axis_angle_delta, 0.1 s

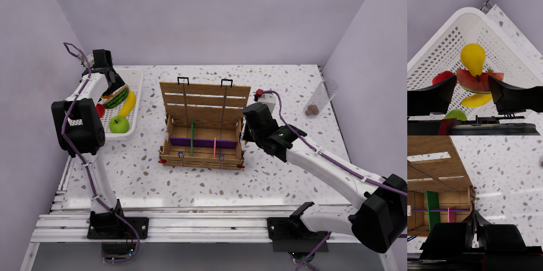R 305 -146 150, 76 1 -65, -7 -99 -10, 3. L 537 426 84, 51 49 -71, 71 -71 2, 84. Camera -118 14 850, 50 0 -87, 0 -100 0

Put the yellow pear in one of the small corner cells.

right position: 0.0 0.0 0.0; gripper: 0.0
left position: 0.4 0.3 0.3; rotation: 0.30 -0.70 0.65 1.6; gripper: 8.4
